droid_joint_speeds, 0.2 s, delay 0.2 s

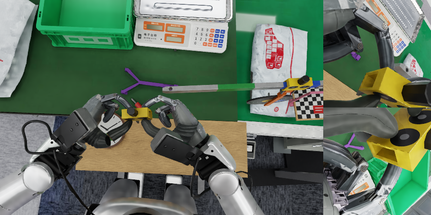R joints -10 -1 39 -118 17 13 19, 304 22 360, -5 97 -22, 100 5 0, 19, tips 64 141 100, 66 141 131, 26 100 80, 22 99 84, 8 124 87. L joints -13 24 -46 -127 7 17 22, 301 54 356, 12 -98 -13, -99 -12 0, 18, tips 38 -136 107, 22 -135 145, -11 -109 87, -17 -112 85, -26 -133 88. Camera 209 -22 908, 20 2 -98, 9 -100 0

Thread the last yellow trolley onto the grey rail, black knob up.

[-0.01, -0.01, -0.01, 0.00, -0.01, 0.01, 0.00, 0.79, 0.000, 0.000, 0.000, 0.000, 0.000, 0.000, 0.000, 0.000, 0.000, 0.000, 0.000, 0.000, 0.000, 0.000, 0.000, 0.00, 0.00, 0.00, 0.00, 0.00, 0.00, 0.00, 1.00, 0.000, 0.000, 0.000, 0.000, 0.000, 0.000, 0.000, 0.000, 0.000, 0.000, 0.000, 0.000, 0.000, 0.000, 0.000]
